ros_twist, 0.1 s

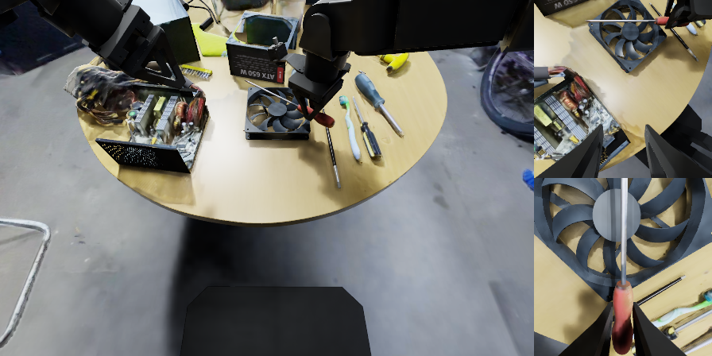R 569 -63 60, -2 0 -100, 78 -62 -1, 19. L 522 169 178, 17 -45 -88, -68 -69 23, 39. Base. Camera 219 25 407, 50 0 -87, 0 -100 0

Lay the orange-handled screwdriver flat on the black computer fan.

right_twist: {linear: {x: 0.087, y: 0.116, z: 0.005}, angular: {x: 0.01, y: -0.07, z: 0.18}}
right_gripper: {position: 0.000}
left_twist: {linear: {x: 0.000, y: 0.000, z: 0.000}, angular: {x: 0.00, y: 0.00, z: 0.00}}
left_gripper: {position: 0.040}
cmd_vel: {linear: {x: 0.000, y: 0.000}, angular: {z: 0.00}}
